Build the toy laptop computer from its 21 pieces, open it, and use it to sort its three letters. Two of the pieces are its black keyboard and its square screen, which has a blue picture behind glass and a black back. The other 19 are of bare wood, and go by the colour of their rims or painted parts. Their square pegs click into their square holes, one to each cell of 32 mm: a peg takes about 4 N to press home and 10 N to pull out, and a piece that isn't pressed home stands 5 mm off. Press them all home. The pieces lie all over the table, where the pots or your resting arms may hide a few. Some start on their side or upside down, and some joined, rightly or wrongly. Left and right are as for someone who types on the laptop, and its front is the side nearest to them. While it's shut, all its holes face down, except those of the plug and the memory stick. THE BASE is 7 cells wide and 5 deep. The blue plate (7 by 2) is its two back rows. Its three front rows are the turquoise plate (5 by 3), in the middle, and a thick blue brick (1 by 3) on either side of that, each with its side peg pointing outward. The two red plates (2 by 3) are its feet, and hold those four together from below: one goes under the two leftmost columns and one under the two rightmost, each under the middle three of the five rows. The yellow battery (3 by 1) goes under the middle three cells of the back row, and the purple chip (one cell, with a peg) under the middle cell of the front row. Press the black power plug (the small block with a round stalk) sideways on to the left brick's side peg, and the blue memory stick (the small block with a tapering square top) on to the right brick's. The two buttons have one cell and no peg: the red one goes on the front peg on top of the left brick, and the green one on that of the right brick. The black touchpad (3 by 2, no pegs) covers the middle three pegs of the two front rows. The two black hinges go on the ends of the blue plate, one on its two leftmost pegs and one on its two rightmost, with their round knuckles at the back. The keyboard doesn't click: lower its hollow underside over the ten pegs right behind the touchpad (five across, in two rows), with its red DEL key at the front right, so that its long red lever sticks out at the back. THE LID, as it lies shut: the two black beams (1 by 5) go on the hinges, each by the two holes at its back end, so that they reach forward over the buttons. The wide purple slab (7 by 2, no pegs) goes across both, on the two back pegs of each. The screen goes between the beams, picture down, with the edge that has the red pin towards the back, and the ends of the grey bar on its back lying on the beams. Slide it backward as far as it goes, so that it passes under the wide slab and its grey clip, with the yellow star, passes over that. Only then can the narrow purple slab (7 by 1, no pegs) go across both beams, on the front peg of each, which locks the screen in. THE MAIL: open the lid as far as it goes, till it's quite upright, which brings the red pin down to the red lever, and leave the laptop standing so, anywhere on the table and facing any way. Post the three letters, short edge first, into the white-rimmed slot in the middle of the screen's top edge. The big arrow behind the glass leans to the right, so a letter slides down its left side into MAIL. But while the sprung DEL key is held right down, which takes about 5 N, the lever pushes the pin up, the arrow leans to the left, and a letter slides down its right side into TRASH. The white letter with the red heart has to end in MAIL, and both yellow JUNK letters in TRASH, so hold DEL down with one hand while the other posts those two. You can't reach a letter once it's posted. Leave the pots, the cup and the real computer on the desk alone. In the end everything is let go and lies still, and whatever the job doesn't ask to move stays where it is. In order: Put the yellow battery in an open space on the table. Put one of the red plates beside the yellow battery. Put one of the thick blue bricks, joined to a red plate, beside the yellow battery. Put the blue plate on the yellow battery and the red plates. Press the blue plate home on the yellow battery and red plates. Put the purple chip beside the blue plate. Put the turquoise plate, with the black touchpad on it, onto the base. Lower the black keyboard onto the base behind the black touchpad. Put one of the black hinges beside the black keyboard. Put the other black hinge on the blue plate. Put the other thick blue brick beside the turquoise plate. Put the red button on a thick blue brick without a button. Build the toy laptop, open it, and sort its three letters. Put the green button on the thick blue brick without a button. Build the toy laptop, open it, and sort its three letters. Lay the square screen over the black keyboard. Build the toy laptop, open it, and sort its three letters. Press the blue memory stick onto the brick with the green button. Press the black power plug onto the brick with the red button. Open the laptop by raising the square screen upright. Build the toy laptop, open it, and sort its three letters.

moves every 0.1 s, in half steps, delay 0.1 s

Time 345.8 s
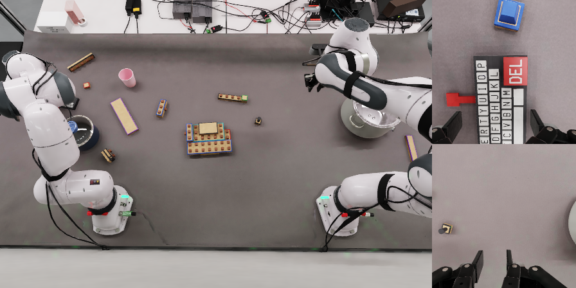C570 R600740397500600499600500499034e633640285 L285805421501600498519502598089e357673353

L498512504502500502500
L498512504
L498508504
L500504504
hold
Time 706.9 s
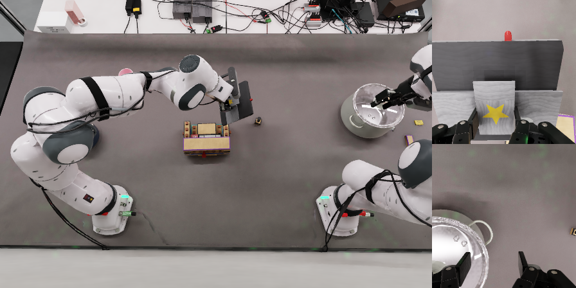C570 R666742376467594497406467497065e628641281 L511751387538592510510507401047e397648315

R578538482504496490500 L472504504520534516490
R562532490504496492500 L476502506518526514490
R564536488504496494500 L474502506518528514490
R568538486504494494500 L474504508518530514490
R578544480504494492500 L470506506520534516490
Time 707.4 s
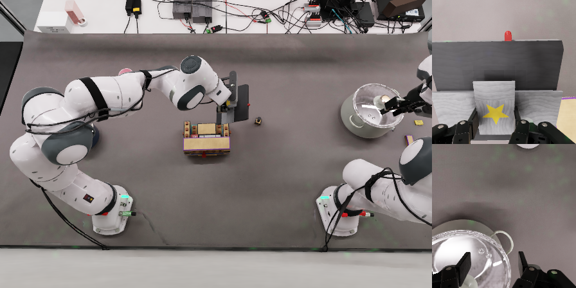C570 R677746370472596497404472499065e628641281 L508752386534593512494515401047e397647315

R564538490504494494500 L474504506516526512490
R566542486504494494500 L474504506516528512490
R568544484504494494500 L474504506518530514490
R578550478502494492500 L472504506520534516490
R564542486502494494500 L476502506516528514490
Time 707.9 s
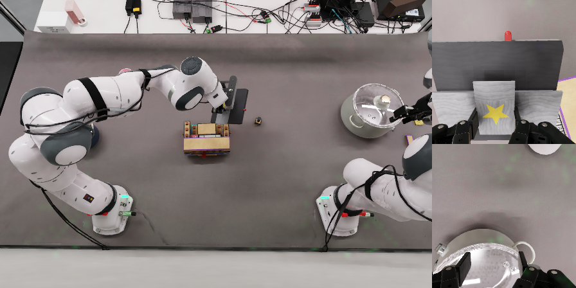C570 R689751363477597497403477500065e630641282 L505754386530595513477521405047e396647314

R564544484502494494500 L476504506516528514490
R568548482502494494500 L474504506516530514490
R578552474502494492500 L472506506518534516490
R564546482504494494500 L476504506514528514490
R564548480502494494500 L476504506514530514490
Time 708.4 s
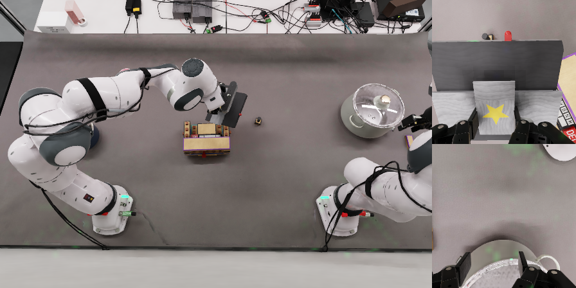C570 R701757355481598496402481502065e633640284 L502756386525596514461524411047e396647314

R566552476502494494500 L476504506514532514490
R574556470502494492500 L474506506516536516490
R560550478502494494500 L478504506514528514490
R560554476502494496500 L478504504514528514490
R562558474500494494500 L478504504514532514490
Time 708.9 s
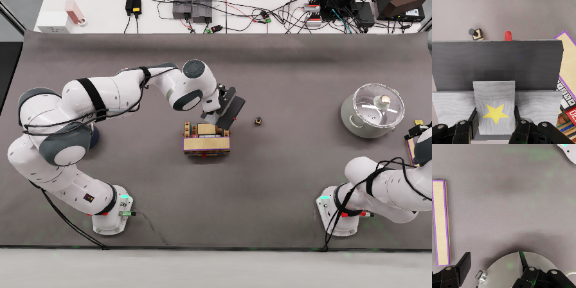C570 R710764348484599496401484504065e637640287 L499757387520597515446524419047e396647314

R570564466500494494500 L476506504514536516490
R560558474500492494500 L478504504514530512490
R558562472500492496500 L478506504512530514490
R558568470500492496500 L478506504514532514490
R562574464500494494500 L476508504514536516490
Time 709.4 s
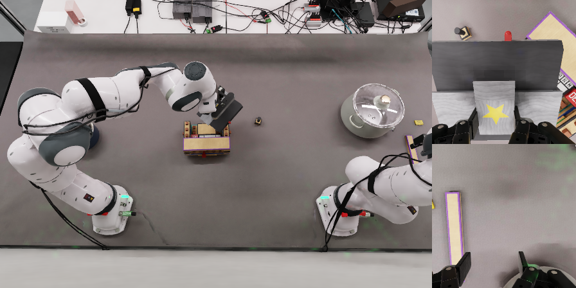C570 R719772340487599495401487506065e643641290 L495759387516597517432523431047e395646314

R554568470500494496500 L480506504512530514490
R552574470500492496500 L478508502512532514490
R550580470500492494500 L478508502512534516490
R554586466498490494500 L476512502512538516490
R544574474498490496500 L480508502510530514490
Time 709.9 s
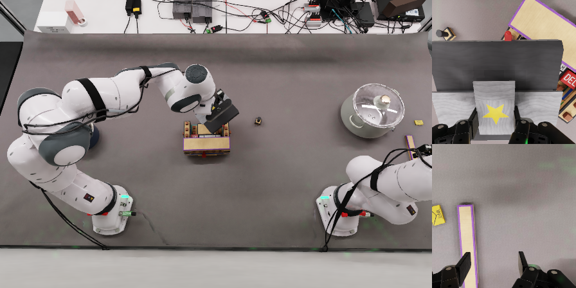C570 R727782332489599494401490507065e651642294 L492762387511598518419520445047e395646314

R550576482502490492500 L476514502510536516490
R560578488506490488500 L470522502510544520490
R564566502508492484500 L464540498508552524490
R558554508510492486500 L464550496508552526490
R542538516510492490500 L474546498506542520490
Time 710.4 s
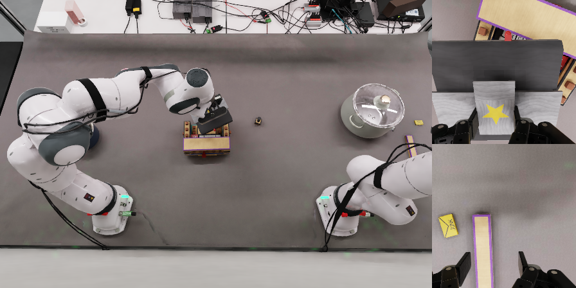C570 R736792328496600496400496505065e659644298 L486766386504598519407511465047e395647314

R530526520508494492500 L484546500504538518490
R524516520508494494500 L492546506504536516490
R520514520506494496500 L496544510504536514490
R518514518506494498500 L500542510504532512490
R516514518506494498500 L502534510504526508490
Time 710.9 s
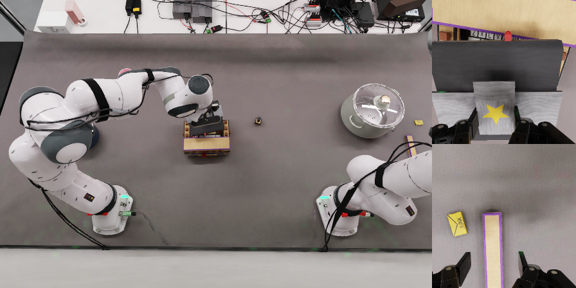C570 R738794329499600498400499505065e661645299 L481773385498598520402502482047e396647316

R516514518506496498500 L506530512504522506490
R514516516506496498500 L510528514506520504490
R514516516504494498500 L510528516508522504490
R514516516504494498500 L512526516506520502490
R514516516504494498500 L518522516506516500490
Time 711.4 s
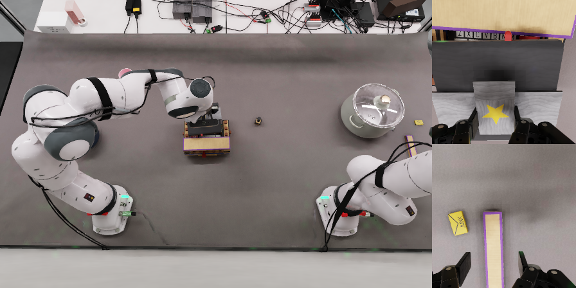C570 R738793329499600498400499505065e661645299 L480776386496597522401498490047e397648317

R512516516504494498500 L520518518508514496490
R512516514504494498500 L522514518508514496490
R512516514504494498500 L520514516506512496490
R512516514504494498500 L518514512504510498490
R512516514504494498500 L516514510504510498490
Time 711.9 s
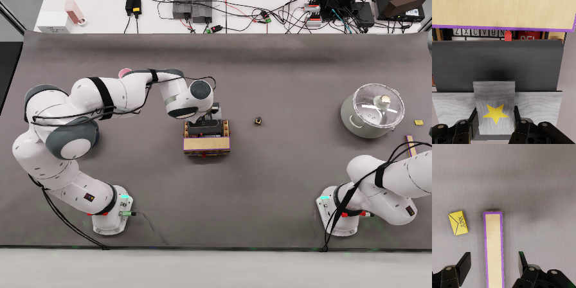C570 R739793329499600498400499505065e662645300 L481776386497597524400498492047e397649318

R512516514504494498500 L516514510504510498490
R510516514 L516514510504510498490
R506514512 L516514510504510498490
R504508510 L516514510504510498490
R504502510 L514514508502508498490
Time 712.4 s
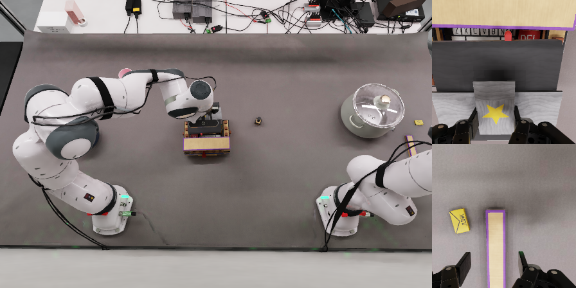C570 R739795330500600500400500503065e663646300 L481776387497597525400499494047e397649318

R504500510 L512512506
R504498508 L508506504
R504500508 L508500504
R504500508 L508496504
R504500508 L508494504
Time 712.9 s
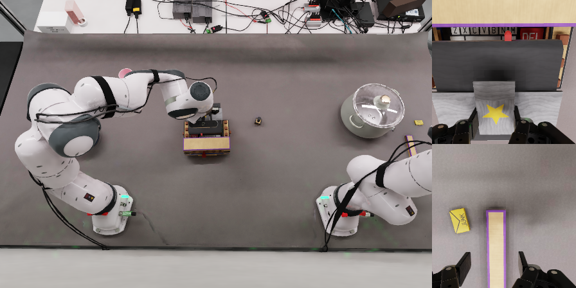C570 R740795330500600500400500503065e663646301 L482778387498597525400499496047e398650320

R502500508 L508494504
R502500508 L508494504
R502500508 L508496504
R502500506 L506496504
R502500506 L504498502
R502500504
hold
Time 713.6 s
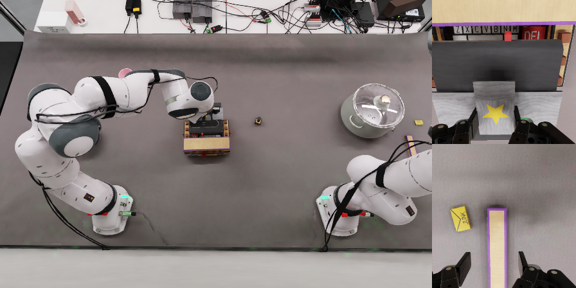C570 R740795331501600500400501502065e664646301 L483778388499597525400500497047e398650320

hold
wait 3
L500510498
L500520498500500498490
L502524498
L502524498
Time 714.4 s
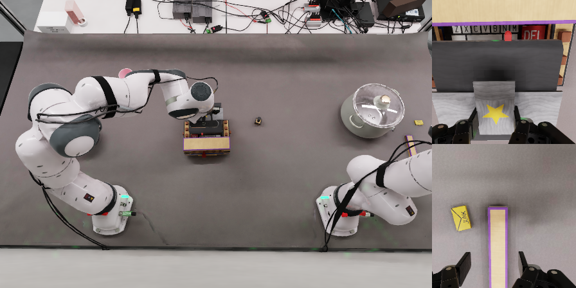C570 R740795331500600500400500502065e664646301 L483779388499597526400499498047e398650320

L502520498
L502514496
L504510498502496496490
L504506498502494496490
L502506496502494496490
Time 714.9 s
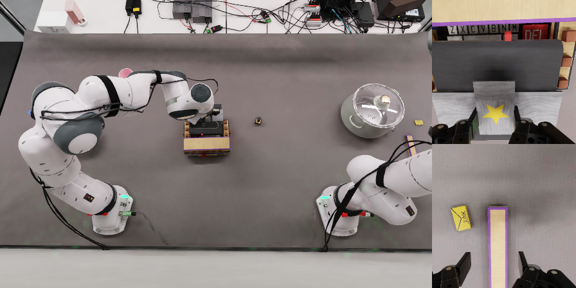C570 R740795331500600500400500502065e664646301 L483782388499597525400500499047e399651322

L502506496
L502508496
L500508496
L500510496
L500510496
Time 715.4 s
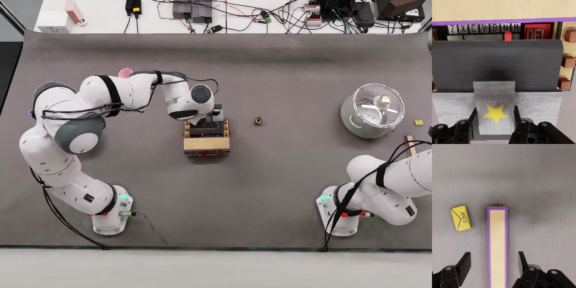C570 R740796331500600500400500502065e664646301 L483783388499597526400500498047e400651322

L500510494
L500512494
L500514494
L500518494
L500520494
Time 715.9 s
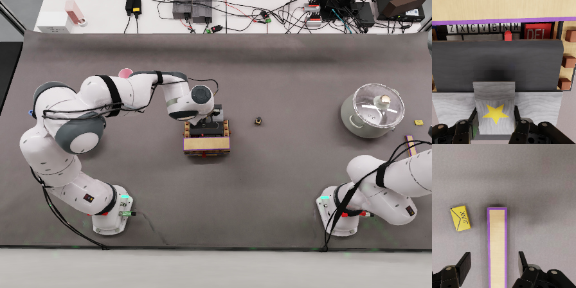C570 R740796331500600500400500502065e664646301 L483783388499596526400500498047e400652322

L500522494
L500524494
L500528494
L500526494
L502526494
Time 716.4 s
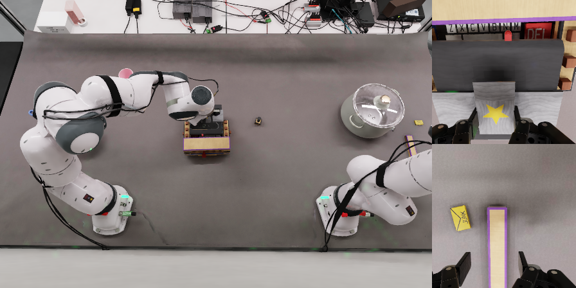C570 R740796331500600500400500502065e664646301 L483783388499596527400499498047e400652322

L502526494
L502526494498496496490
L502526494498496496490
L502526494498496496490
L502526494498496496490
L500526494498496496490
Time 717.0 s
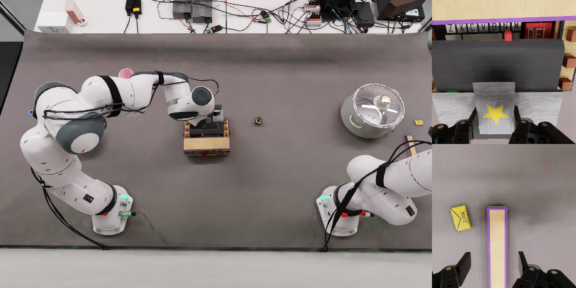C570 R740795331500600500400500502065e664646301 L483783388499596528400499498047e400652322

L500524494498496496490
L500524494496496496490
L500524494496496496490
L500524494496496496490
L500524494496496496490
L500524494496496496490
L500524494496496496490
L500524494496496496490
L500522494498496496490
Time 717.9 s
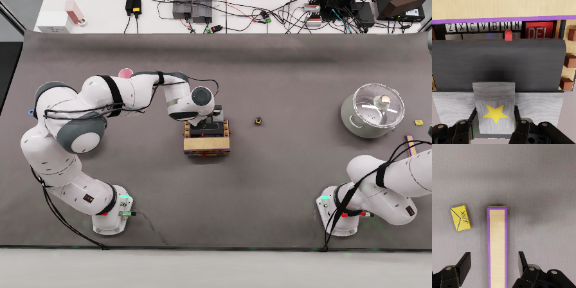C570 R740795331500600500400500502065e664646301 L483784389500596528400500498047e400652323

L500518492
L500518492
L500518490
L500518490
L504514492
L508508492
L508510492
L510512490
L510512490
L510514490
L508516490
L506516488
L504518488
L502518488
L502518490
L502518490
L502518490
L502518490
L502518490
L502518490
L502518490
L502518490
L502518490
L502518490
L502518490
L502518490
L502518490
L502518490
L502518490
L510504494500498500490
L516488498502498502490
L514488498502498506490
L510488496502498510490
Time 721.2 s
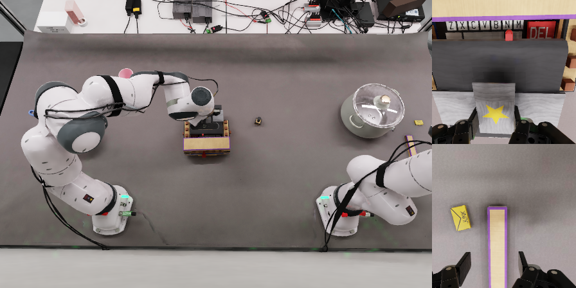C570 R740795331500600500400500502065e664646301 L484784389500596528400500497047e401652323

L504488496504498512490
L502484498504498512490
L502480498504500508490
L502482498504500508490
L502484498504500506490
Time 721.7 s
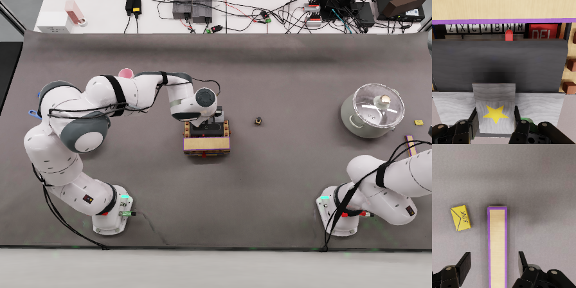C570 R740795331500600500400500502065e664646301 L484785388496596528400497497047e402653324

L502484498504500506490
L502486498502498506490
L502486498502498506490
L502486498502498506490
L502486498
L502486498
L502486498
L502486498
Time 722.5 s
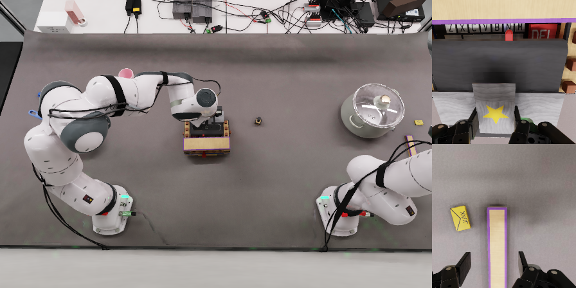C570 R740795331500600500400500502065e664646301 L484785388495596528400496497047e402653324

L502488498
L502490498
L502490500
L502492500
L502492500
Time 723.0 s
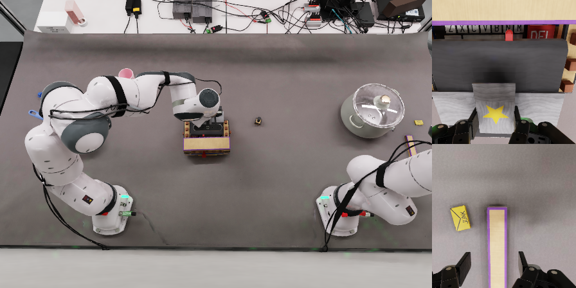C570 R740795331500600500400500502065e664646301 L484784388493596528400494496047e403653323

L502492500
L502492500
L502492500
L502492500
L502492500
L502492500
L502492500
L500492500
L500494502
L498494502
L496494502
L496494502
L492500498
L488504494
L486506492500500498490
L486508492500500496490
L486510492500500494490
L486512492502502492490
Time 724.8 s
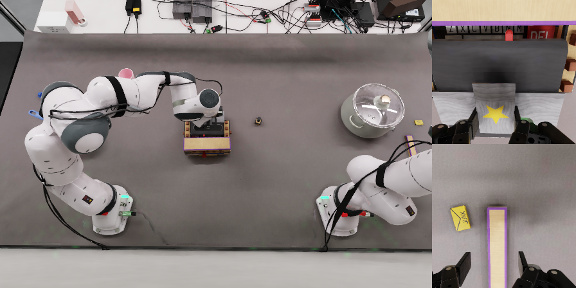C570 R740795331500600500400500502065e664646301 L485784388493596529400494496047e403653323

L486514492502502492490
L486514492500500490490
L486516492500500490490
L486514492500500490490
L486514492502502490490
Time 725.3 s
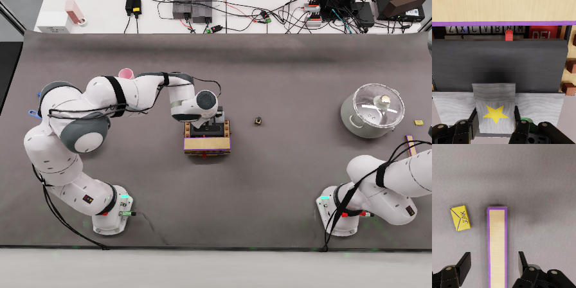C570 R740795331500600500400500502065e664646301 L485785388497595530400498497047e402653323

L488512494502500490490
L490510494500500490490
L492508496500500490490
L494504498500500490490
L492504498500500492490
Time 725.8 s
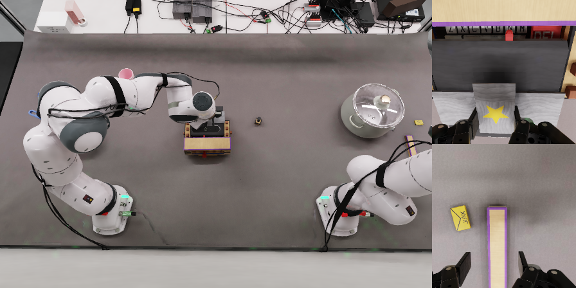C570 R740795331500600500400500502065e664646301 L485786388501595531400502498047e402653323

L492502498
L490502498
L490502498
L490502498
L490502498
L490502498
L490500498
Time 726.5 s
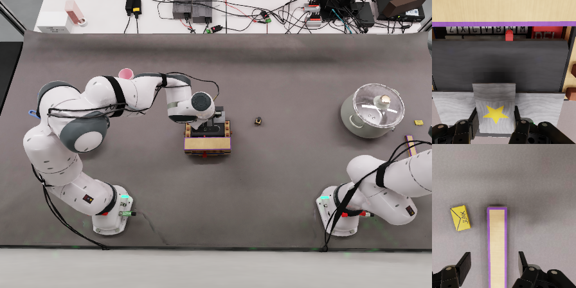C570 R740795331500600500400500502065e664646301 L485786388503595531400504498047e401653324

L490500498
L490498498
L490500498
L490500498
L490500498
R494518498498500504500 L492502494502500502490
R488532494496500506500 L492502490502502504490
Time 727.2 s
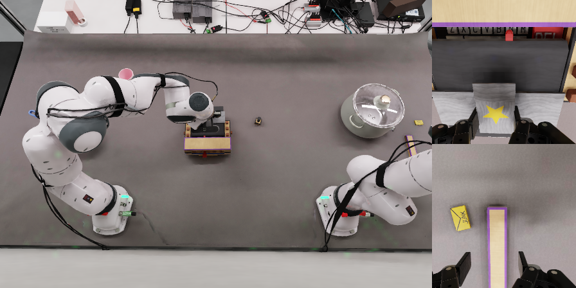C570 R740795331500600500400500502065e664646301 L485786388504595531400505498047e401652323

R488534494496500506500 L494502490
R494540496 L494504486
R502544500 L492504484
R508546504 L492504480
R510548506500502500500 L492504476
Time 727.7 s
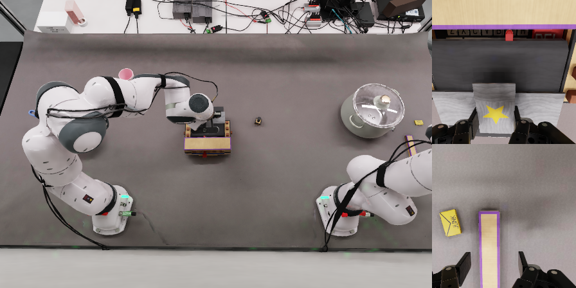C570 R737799330498600499400498502065e665647302 L485786387505595532400505498047e401652323

R512540508 L492504478
R514538508 L492504478
R514536510 L492504480
R514530512502498498500 L492504482
R516528514 L492504482
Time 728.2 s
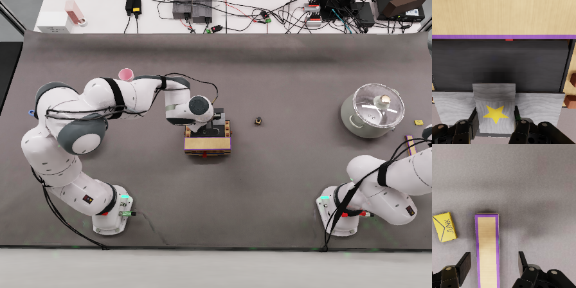C570 R737803329498600499400498504065e668648304 L485786385504595532400505498047e401652322

R518526514 L494504480
R516524514502498498500 L494504480
R518522514 L494504480
R516520514 L494504480
R514520512 L496504482
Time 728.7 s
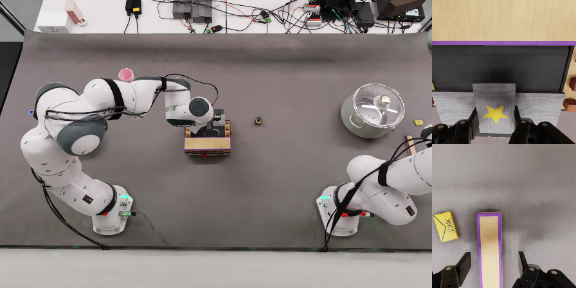C570 R738804330500600499400500504065e669649305 L485786384504595532400505498047e401651321

R514520512 L496504484
R514520512 L496504486
R512520512 L494504488
R512520512 L496502488
R512520512 L494502488
R512520512 L494502488
R512520512 L494502488
R512518510 L494502488
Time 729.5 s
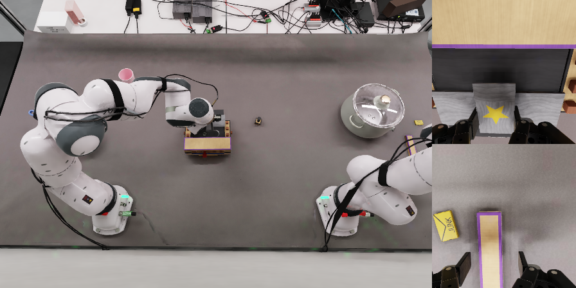C570 R738805330500600500400500504065e670649305 L485786383504595532400505498047e401651321

R512514506 L494502488
R510508502 L494502490
R506502498 L494502492
R502496496 L496502496
R500494496 L496502498
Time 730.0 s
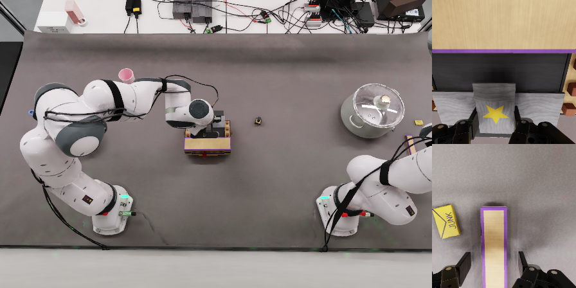C570 R740807332499600499400500503065e673651307 L485786382504595532400505499047e401651320

R498492496 L496502500
R496494498 L494502502
R496494498 L494502504
R496494498 L494502506
R496494498 L494502506
R496494498 L494502506
R496494498 L494502506
R494494498 L494502506
R494494498 L494502506
R494494500 L494502506
R494494500 L496502506
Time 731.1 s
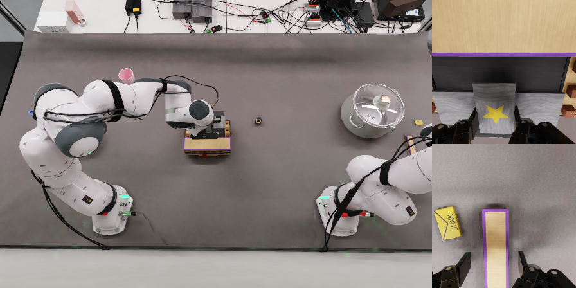C570 R741807331500600500400500503065e673651307 L485786381504595532400504499047e401651320

R494494498 L496502506
R496494498 L496502506
R496494498 L496502506
R496494498 L496502506
R494494498 L496502504
R494494500 L498502504
R494494500 L498502504
R494494500 L498502504
R494494498 L498502504
R496494498 L498502504
R496494498 L498502504
R496494498 L498502504
R494494498500500500460 L498502504500500500517
R494494498500500500460 L498502504500500500517
R494494498500500500460 L500502504500500500517
R494496498500500500460 L504500502500500498511
